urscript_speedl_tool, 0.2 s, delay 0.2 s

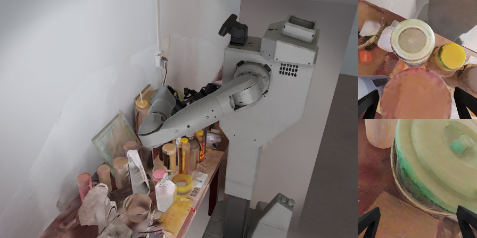R 41 1186 1897, -73 63 27, 3 -37 93, 90. L 52 1127 1645, 56 83 4, 8 0 -100, 88. Camera 1373, 0 56 83, 100 0 0

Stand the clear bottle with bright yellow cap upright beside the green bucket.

speedl(in_tool([0.000, 0.000, 0.000, 0.00, 0.00, 0.00]), a=5) # right
rq_move(2) # right
speedl(in_tool([0.006, 0.110, -0.077, 0.04, -0.30, 0.30]), a=5) # left
rq_move(71) # left
